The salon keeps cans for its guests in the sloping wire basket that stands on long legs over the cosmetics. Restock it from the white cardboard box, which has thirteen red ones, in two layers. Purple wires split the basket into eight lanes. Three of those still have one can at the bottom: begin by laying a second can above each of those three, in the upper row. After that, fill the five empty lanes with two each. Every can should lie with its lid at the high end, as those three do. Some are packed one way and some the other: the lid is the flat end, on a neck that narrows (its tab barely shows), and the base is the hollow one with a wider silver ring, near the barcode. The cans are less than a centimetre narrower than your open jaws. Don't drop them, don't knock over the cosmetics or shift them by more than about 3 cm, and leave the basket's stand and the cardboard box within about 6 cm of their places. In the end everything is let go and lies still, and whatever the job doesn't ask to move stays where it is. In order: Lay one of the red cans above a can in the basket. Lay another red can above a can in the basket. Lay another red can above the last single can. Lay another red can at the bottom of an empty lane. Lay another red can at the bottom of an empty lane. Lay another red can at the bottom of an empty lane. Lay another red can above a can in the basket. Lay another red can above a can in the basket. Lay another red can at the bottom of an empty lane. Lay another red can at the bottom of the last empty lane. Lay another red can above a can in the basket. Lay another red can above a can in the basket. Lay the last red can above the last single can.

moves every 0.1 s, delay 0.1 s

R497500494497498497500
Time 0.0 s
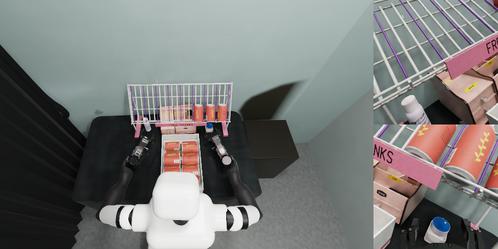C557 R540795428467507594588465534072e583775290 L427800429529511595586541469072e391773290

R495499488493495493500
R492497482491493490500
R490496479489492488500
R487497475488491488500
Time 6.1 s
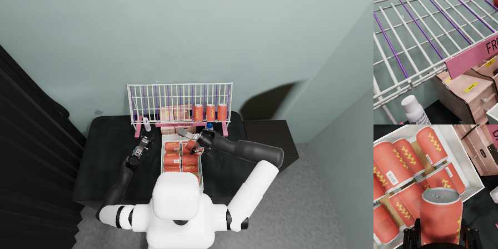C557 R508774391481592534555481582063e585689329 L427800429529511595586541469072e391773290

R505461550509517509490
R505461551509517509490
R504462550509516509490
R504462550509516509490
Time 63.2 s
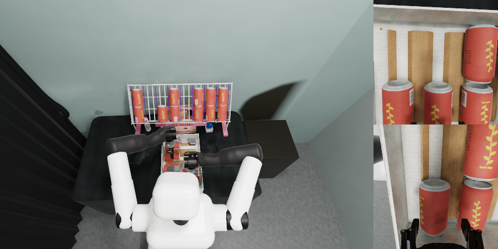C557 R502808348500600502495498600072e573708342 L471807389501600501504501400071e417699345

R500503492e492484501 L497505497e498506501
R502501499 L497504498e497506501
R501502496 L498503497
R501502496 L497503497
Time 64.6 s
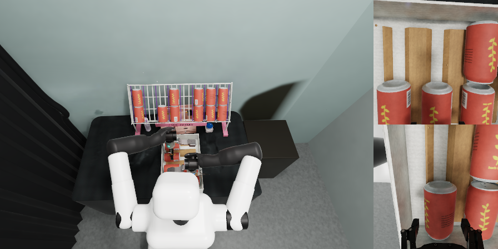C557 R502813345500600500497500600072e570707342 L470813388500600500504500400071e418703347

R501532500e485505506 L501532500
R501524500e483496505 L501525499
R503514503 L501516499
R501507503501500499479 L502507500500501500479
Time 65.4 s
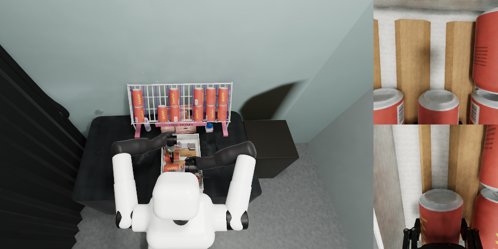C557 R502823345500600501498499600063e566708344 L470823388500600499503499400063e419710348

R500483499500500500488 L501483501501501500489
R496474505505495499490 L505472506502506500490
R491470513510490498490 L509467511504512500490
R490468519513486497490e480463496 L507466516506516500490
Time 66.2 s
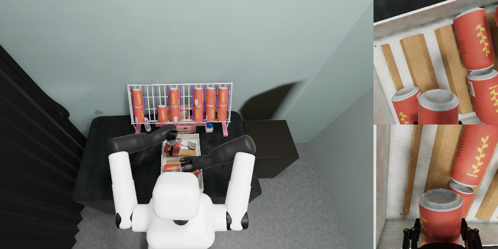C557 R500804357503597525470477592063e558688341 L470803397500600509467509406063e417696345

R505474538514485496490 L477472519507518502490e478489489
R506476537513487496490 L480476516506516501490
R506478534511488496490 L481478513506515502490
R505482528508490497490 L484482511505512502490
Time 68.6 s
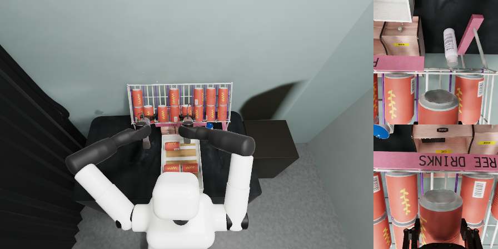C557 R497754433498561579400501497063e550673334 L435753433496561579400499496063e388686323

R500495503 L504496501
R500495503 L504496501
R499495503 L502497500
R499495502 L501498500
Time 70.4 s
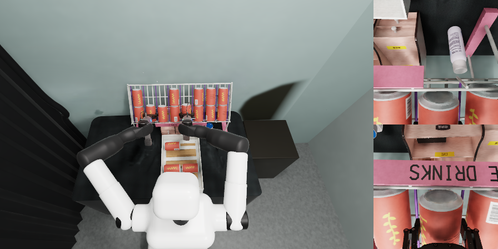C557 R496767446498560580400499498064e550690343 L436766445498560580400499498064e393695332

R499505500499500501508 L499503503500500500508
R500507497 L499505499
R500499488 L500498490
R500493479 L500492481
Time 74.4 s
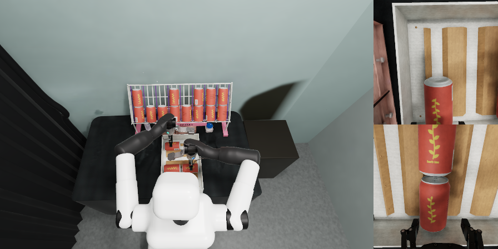C557 R502807369501600504494496600072e574722341 L469806411499600502500502400071e423714349

R497507491496503501500 L505509497498496499500
R498505494e499498501 L503506497
R498503495e499495501 L502504497e505499501
R499501497 L500503498e504498501
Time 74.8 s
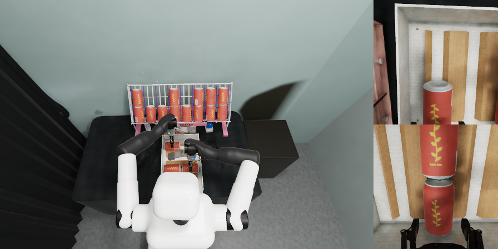C557 R502808368501600501498499600072e574723341 L471808410501600500504500400071e425715349

R499502496 L498503499
R499502496 L499503499
R498502496 L500503498
R498501497 L500502498
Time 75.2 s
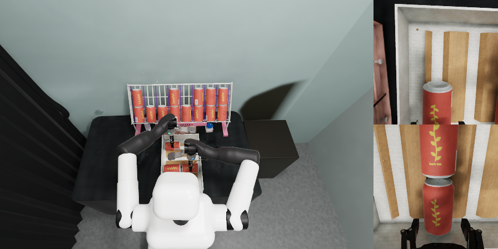C557 R502808368501600501498499600072e574722341 L471808411500600501503501400071e426714349

R499501497 L500502499
R500501498
hold
hold
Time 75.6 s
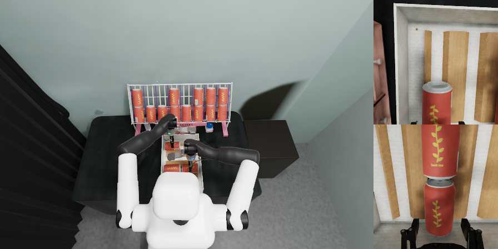C557 R501808367500600500497500600072e573723341 L470808411500600500503500400071e426716350

hold
R500512500 L499512499
R500523501 L499523500
R501530500500500501500 L499531499
R501532500 L500533500
R501525499 L500525499
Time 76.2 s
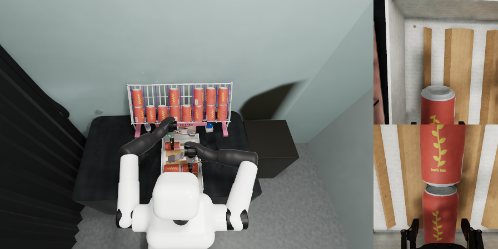C557 R501817367499600501497499600072e573727341 L470817411500600500503500400071e427720350

R501516500e495502502 L500516499
R500507501500501500479e495495503 L499507501500501500479
R502502503501501499479 L499503501500501500479
R501501501500500499486 L499501501500500500486
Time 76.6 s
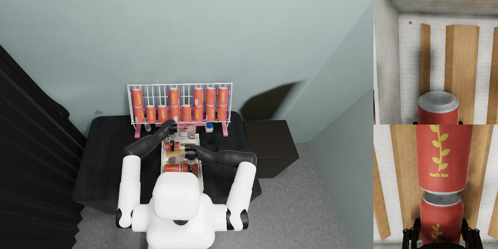C557 R501823367499600501497499600064e572729341 L470823410500600500503500400064e429724350

R501501500500500499489 L500501501500500500489
R502492500500500499489 L500492501500500501489
R501483499499500500489 L499483501500500501489
R497462503504506505490 L503469502503508503490
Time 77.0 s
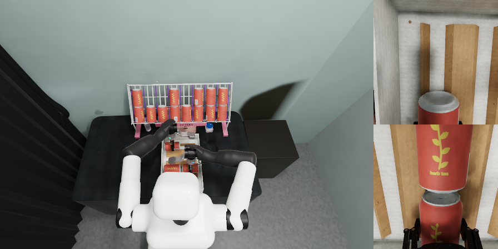C557 R501822367500600500497500600063e573728341 L470822410500600499503499400063e429722350

R496446508509512510490 L505460505507515505490
R499441510509513514490e536472485 L501456506507518506490
R507441514510513513490 L493455507507518506490
R514443521511514512490 L481456507507518506490
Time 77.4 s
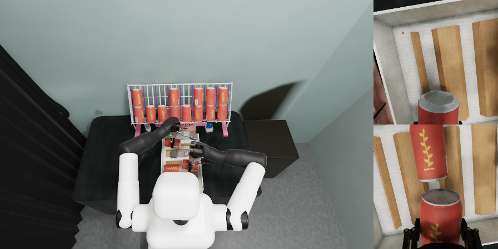C557 R502799369485598513517490598063e585720335 L470806411493599509478507403063e425710349

R516446521510513512490e535486473 L474457506507518506490
R517450527510514512490 L468458505508517507490
R515452533510515511490 L468457504508517507490
R509456540509516510490 L471455503509516507490
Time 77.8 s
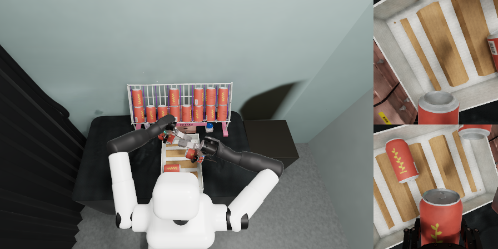C557 R508782377475593527536483592063e595716326 L460792413488597519456512411063e417698345

R504461544508516510490e502490498 L475453502510516507490
R498463549507517510490e494485506 L480451507510516508490
R497462553507518508490 L482451513510515508490
R491463553507518508490 L483452519511515508490
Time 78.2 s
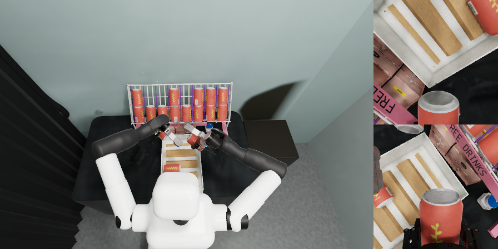C557 R509767394471586543559481578063e596713326 L451774415484592535435517426063e409686337

R488462552507518509490 L483454524511515509490
R486462551507517509490e476482517 L484455528510515509490
R486462550507517508490e474479517 L485456530510515508490
R488461551508518507490 L484456533510514508490
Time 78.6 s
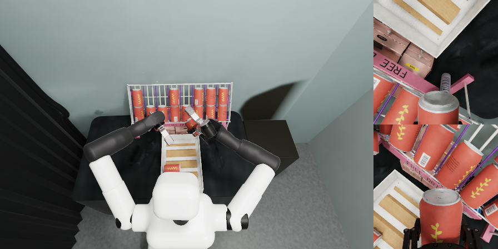C557 R505754415474578557579483559063e587710333 L445757425483584552417516446063e406679332

R487462550507518508490 L484458533510514508490
R486463548507517508490 L485460534510515508490e490502496
R486462547507517508490 L485462533510515508490e489505497
R486465543507517509490 L489467530510514507490
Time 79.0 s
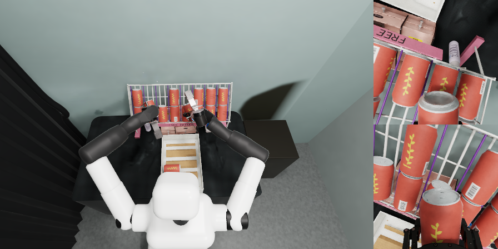C557 R500739437485569571594488531063e572705341 L439740440488572568404510472063e403678329

R487467540507518509490 L490470527510514508490
R490474533506518508490 L490473523509515508490
R491477527506517508490 L490476519509514508490
R495486515504510505490 L493485511506507504490e490506497
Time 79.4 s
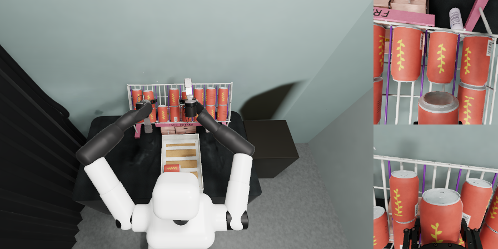C557 R497730451497561579600498505063e559704346 L436731450496562578400500496063e401678328

R498493505501503502490 L497492503e493506499
R501495502 L501496501
R501495501 L500495501
R499495500 L500496501
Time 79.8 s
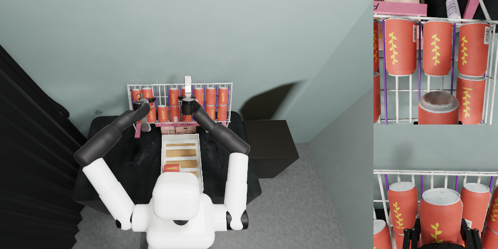C557 R496729452498561579600499503063e555704346 L435730450497561579400499497063e399680328

R500495500 L500495501
R500496501 L500496501
R500498501 L499497501
L499497501
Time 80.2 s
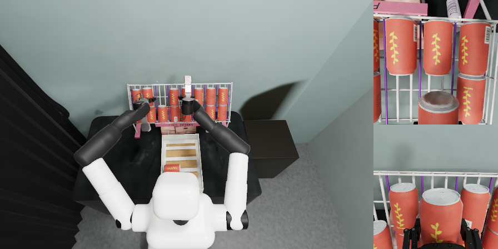C557 R496728452498560580600500503063e555703346 L435730450497561579400500497063e399680328

L500498501
hold
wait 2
R499509508501500501490 L499508509500501500490
R499518516 L499517517501502500490
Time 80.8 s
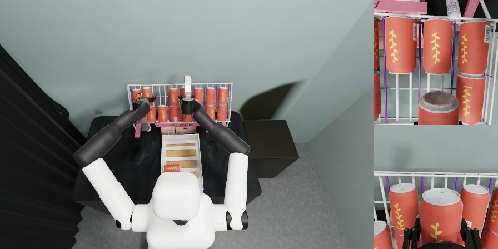C557 R496728453498560580600500503063e554704347 L435729451497560580400500497063e399680329

R500529521500502500490 L498527521500502500490
R500531523 L498532522
R500523516 L498524516
R501518512 L499520511
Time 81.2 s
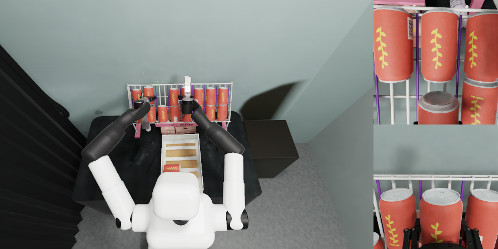C557 R496738462498559581600501502063e548707348 L435739460499560580400500499063e403686334

R501516513 L500517512e505515511
R500513508500500500514 L499514508499500501514e503513508
R501508504500501500510 L501510503499501500510
R501504501500501500508 L502506501499501500508
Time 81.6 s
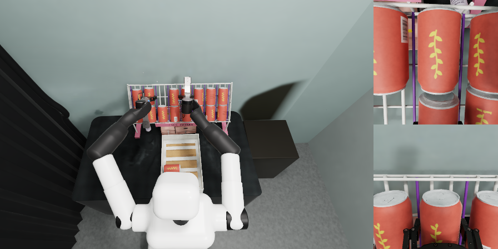C557 R496741465499558581600501501070e545709348 L435741464499559581400499499070e405689337

R500505500 L501508499
R501499491 L502500489
R501492481 L502494480
R505489481 L504495473497497498500
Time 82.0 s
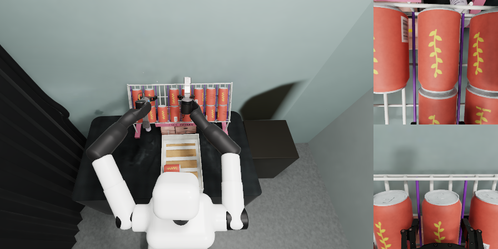C557 R496740463499558581600500500072e546709348 L434740462499559581400499499071e404688336

R508490484 L507501470496494496500
R513494487 L511508467495491495500
R514495489 L511511466493489494500
R517496492 L514515465492489493500
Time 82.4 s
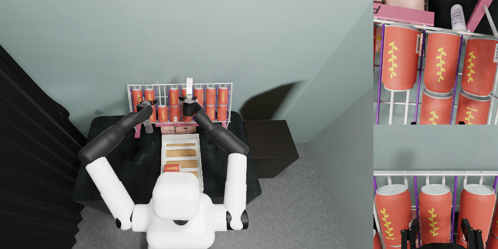C557 R500735457499558581600501501072e556707347 L436741448492565576401506484071e399685332

R517497493 L513516466493488493500
R512499495e513505498 L510514477495493496500
R512500495e513506498 L510515477495493496500e497505501
R514502494 L510519471493488493500e497505501
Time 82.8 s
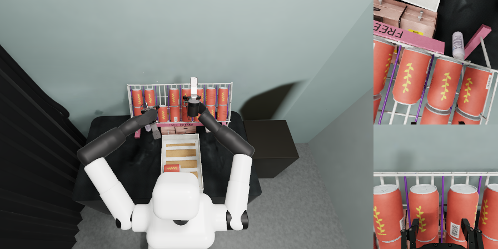C557 R505732454498558582600501501072e562707345 L439744438485570570406512468071e398684331

R515502496 L511519475494492494500
R514502496 L510518476494492496500
R515502495 L511522470493489494500
R514501496 L512520475494492495500
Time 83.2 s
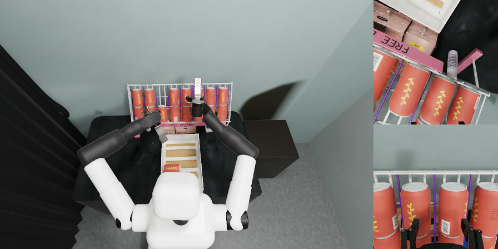C557 R510731453499558582600501501072e566708344 L442749429482576562413517454071e398685331

R514501496 L512522475494492495500
R515501496 L513525471493489494500e509493502
R514501497 L513523474493492495500e510490501
R513501496 L509519477494492497500
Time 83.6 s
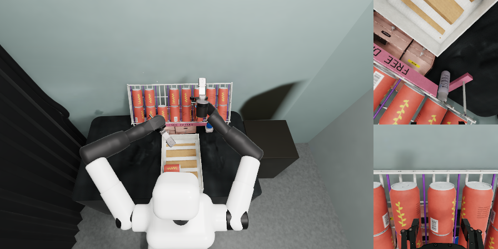C557 R516730452499558582600501500072e571708342 L446757418481583553423520440071e399685332

R515501496 L511524473494489495500
R515502496 L512525473494491495500
R514502496 L512525473493492495500e508496503
R514502496 L513527472493490494500e510495504
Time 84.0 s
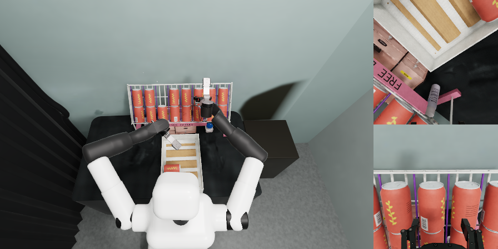C557 R522729451499558582600501501072e576708340 L451766407481589542436521426071e402684333

R514502497 L510523476494491496500
R513502497 L510525475494491496500
R514501496 L512528473493490495500
R514501496 L513528473493491495500e506505506
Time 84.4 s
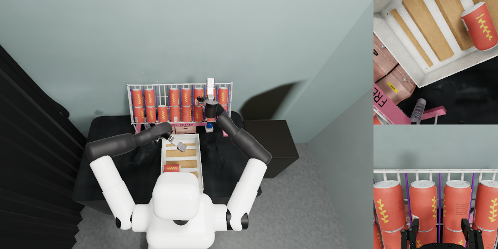C557 R528728450499558581600501501072e580708338 L455774398481593532451519415071e404685335

R514502497 L513527474494491494500e506505506
R513502497 L512528474494490495500
R514502497 L511528474493490495500
R514502497 L513529474493491495500
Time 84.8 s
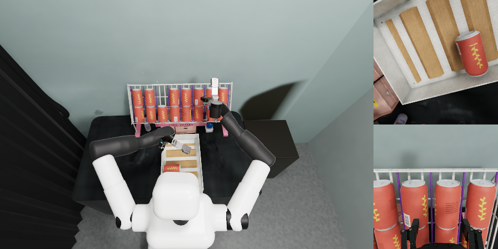C557 R533728449499558581600501501072e584708336 L459784389485596522466516407071e405689337

R514502497 L514530473493490494500
R514501497 L513529473493491494500
R514501496 L513529473493491494500
R514502496 L514529473493490494500
